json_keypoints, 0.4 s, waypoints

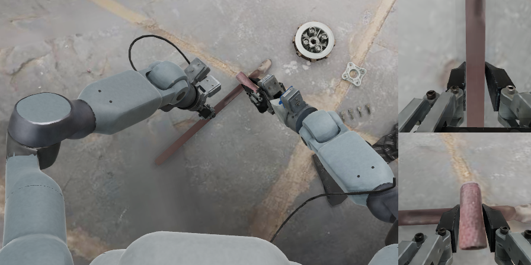R 540 -97 38, 55 56 -62, 71 -70 0, 26. L 454 -3 16, 1 -36 -93, -67 -69 27, 20. Camera 104 8 1442, 20 1 -98, 6 -100 0
{"right": {"points": [474.4, -164.2, 113.0, 524.1, -81.2, 38.4, 556.8, -113.4, 38.5]}, "left": {"points": [453.0, 40.9, 127.6, 440.6, -16.6, 21.1, 467.3, 11.1, 10.5]}}

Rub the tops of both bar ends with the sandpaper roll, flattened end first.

{"right": {"points": [454.7, -148.8, 108.4, 511.8, -73.9, 33.4, 526.3, -87.7, 33.3]}, "left": {"points": [452.2, 42.8, 125.1, 446.3, -6.6, 15.5, 459.7, 7.3, 10.3]}}
